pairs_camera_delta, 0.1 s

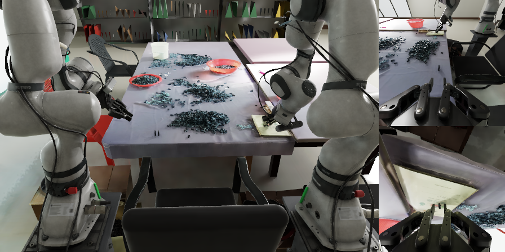R 390 -13 1334, -19 38 91, -95 17 -27, 29. L -276 -42 1229, 77 54 33, 3 49 -87, 33. Camera 680, 0 -87 -50

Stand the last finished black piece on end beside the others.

R: position x=-1 y=+3 z=+3 rotation rx=+0.2 ry=-0.8 rz=+0.1 grip=-1 | L: grip=-1
